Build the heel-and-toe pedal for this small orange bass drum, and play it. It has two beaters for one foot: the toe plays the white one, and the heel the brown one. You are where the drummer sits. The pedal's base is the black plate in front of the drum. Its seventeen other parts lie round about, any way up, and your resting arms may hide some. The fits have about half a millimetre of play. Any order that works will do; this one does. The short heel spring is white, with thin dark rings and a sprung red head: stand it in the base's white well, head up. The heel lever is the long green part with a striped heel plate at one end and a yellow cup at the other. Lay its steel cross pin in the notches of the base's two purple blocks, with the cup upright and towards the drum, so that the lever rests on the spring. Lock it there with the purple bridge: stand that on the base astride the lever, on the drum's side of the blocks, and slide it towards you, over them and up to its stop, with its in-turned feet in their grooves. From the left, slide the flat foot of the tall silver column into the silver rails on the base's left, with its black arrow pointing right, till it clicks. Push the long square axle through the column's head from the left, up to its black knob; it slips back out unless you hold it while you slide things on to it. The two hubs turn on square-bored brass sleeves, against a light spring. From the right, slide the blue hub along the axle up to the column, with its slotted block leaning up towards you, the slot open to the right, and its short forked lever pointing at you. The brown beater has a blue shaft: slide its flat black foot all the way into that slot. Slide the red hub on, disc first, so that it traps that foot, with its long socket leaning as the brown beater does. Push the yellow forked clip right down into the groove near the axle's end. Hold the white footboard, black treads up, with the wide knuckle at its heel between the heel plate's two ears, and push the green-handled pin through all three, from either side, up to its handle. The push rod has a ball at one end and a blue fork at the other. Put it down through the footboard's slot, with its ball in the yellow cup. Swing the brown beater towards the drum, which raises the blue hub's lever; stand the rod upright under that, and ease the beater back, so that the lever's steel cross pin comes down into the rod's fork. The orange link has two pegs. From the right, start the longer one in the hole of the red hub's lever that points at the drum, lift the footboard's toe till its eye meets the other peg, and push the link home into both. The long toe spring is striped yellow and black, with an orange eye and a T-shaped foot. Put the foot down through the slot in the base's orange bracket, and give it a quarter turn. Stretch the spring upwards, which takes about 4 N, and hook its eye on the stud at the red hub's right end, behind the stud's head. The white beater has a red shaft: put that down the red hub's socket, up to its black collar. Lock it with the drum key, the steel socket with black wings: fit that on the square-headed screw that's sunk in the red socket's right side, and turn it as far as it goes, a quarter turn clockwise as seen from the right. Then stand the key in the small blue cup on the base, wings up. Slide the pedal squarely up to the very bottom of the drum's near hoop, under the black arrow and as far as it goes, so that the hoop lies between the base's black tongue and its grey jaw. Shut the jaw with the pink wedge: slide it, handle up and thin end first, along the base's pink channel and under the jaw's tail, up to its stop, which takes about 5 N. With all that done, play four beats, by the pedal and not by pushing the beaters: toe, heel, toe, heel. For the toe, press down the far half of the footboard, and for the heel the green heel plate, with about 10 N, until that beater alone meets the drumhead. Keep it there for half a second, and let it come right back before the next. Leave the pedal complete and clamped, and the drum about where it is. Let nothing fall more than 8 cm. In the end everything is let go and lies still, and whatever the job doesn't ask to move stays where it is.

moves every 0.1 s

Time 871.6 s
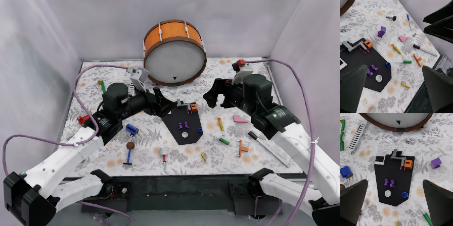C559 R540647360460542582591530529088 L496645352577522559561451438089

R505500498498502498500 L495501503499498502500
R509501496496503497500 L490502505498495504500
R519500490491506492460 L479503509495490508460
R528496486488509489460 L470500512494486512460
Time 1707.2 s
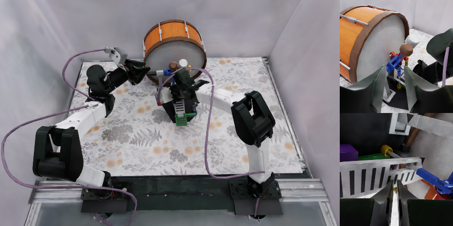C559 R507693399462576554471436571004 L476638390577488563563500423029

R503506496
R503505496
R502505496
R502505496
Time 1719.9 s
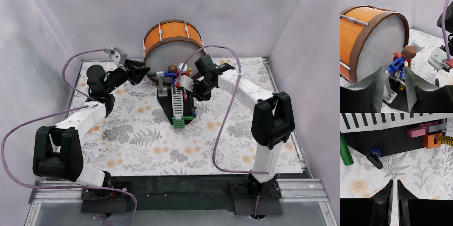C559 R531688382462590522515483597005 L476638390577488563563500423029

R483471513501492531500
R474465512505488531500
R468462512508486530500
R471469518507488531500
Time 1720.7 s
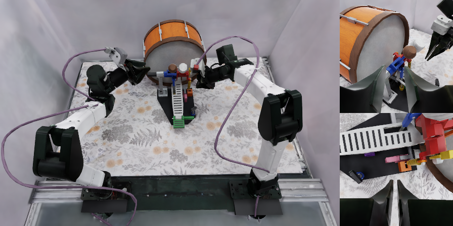C559 R528679394424562523515482597005 L476638390577488563563500423029

R489522507494491517500
R489518500495491514500
R488514495496491512500
R490514494496492510500
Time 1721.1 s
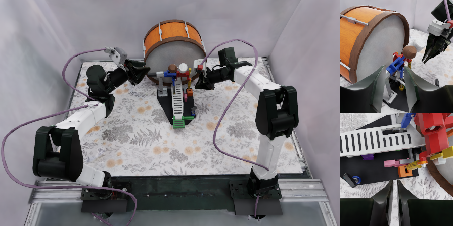C559 R527683396418555518512486598005 L476638390577488563563500423029

R492517493495493509500
R494518494495493508500
R495519494495494507500
R496518494494494507500
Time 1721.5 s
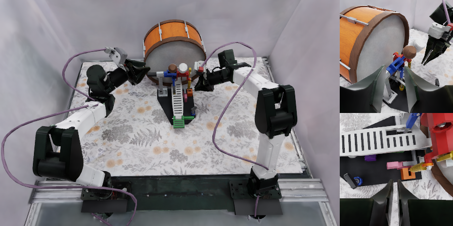C559 R527685395416553515509487599005 L476638390577488563563500423029

R496517493494495507500
R495514493494495506500
R495512494495496506500
R495510494495496506500
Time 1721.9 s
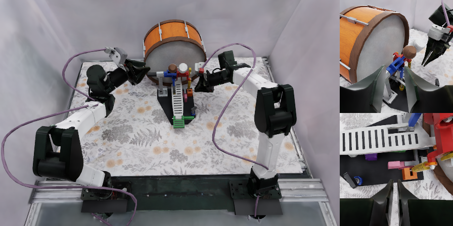C559 R527686394416552513508488599005 L476638390577488563563500423029

R495510495495497506500
R495510495495497505500
R496510495495497505500
R496509496495497505500
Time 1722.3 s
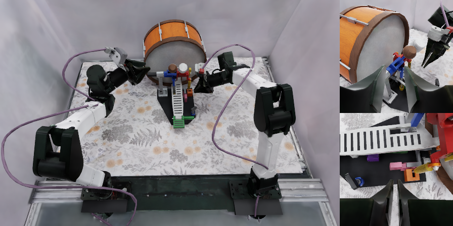C559 R526688394415551511507490599005 L476638390577488563563500423029

R497506497497498504500
R498501498499499502500
R498497499
R499496500
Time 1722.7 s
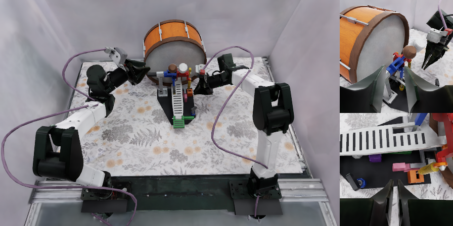C559 R526690393413549508506493600005 L476638390577488563563500423029

R499496500
R500497500
R500497500
R501497500
R501497500
R501497500
R501497500
R500497500
R501497501
R500496501
R501496501
R501496501
R501497501
hold
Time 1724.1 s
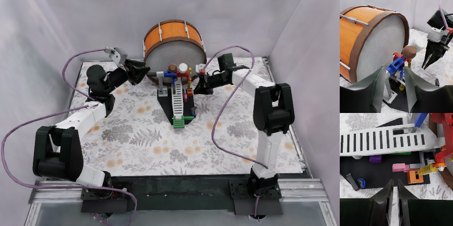C559 R526689393413548509506492600005 L476638390577488563563500423029

hold
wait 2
L502504503498498499500
L503508507497496498500
L505518514493490497500
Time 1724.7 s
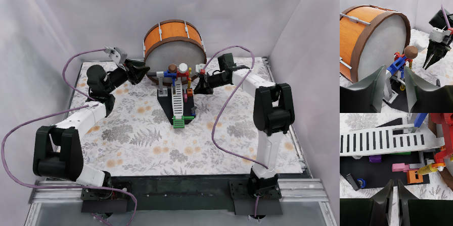C559 R526689393413549509506492600005 L475638392575488565565499424029

L506528520489485496500
L508535522487480497512
L505538523485477497512
L500542521485474498508
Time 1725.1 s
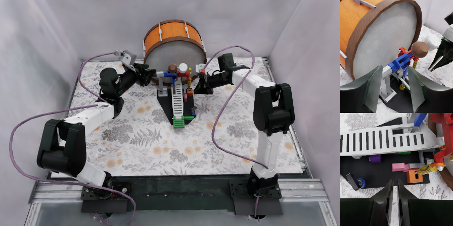C559 R526689393413549509506492599005 L479648397564494576576491435041

L497545519485473499500
L494547514485472501500
L493547511486472502500
L490545506487472504500
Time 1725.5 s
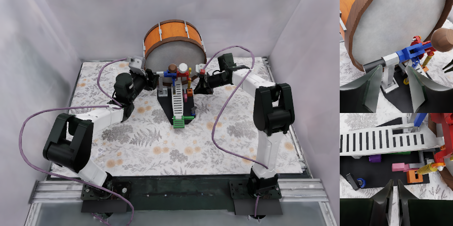C559 R526689393413549509506492599005 L481661400545507589589486456041

L488545503488472505500
L488545498489472507500
L489545494490472508500
L496544491491474509500
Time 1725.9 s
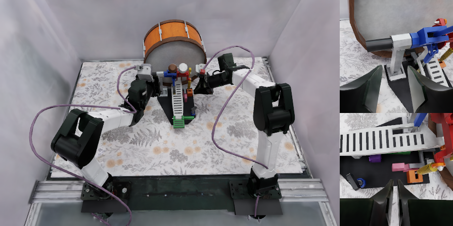C559 R526689393413549509506492599005 L480673399525518595597489477041

L500539489493476508500
L500529492496481506500
L501520495498484505500
L502512499501486503500
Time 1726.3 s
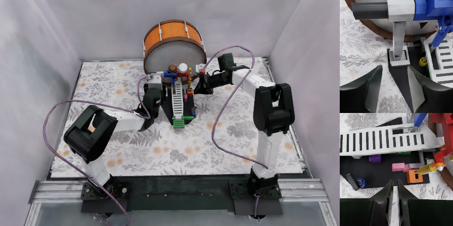C559 R526689393413549509506492599005 L483686395508527596600498492041

L504507501502489502500
L505500508503491500500
L508490513504494498500
L507485517505495496500
